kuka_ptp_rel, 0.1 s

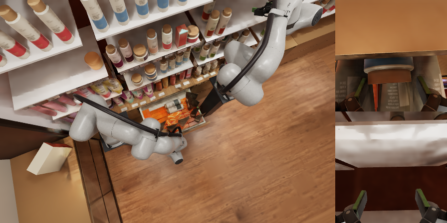R joints -55 -75 -17 -173 41 122 102, 246 -680 393, 85 0 -53, -1 100 -1, 91. L joints -132 79 0 -91 40 123 12, -167 120 -286, 76 4 -65, -3 100 2, 90. Camera -318 148 1120, 23 -9 -97, -38 -92 -1

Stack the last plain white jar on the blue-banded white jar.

L: PTP_REL {A1 0.08, A2 -0.05, A3 -0.03, A4 -0.09, A5 0.09, A6 0.13, A7 0.01}
L: GRIP(50.5)
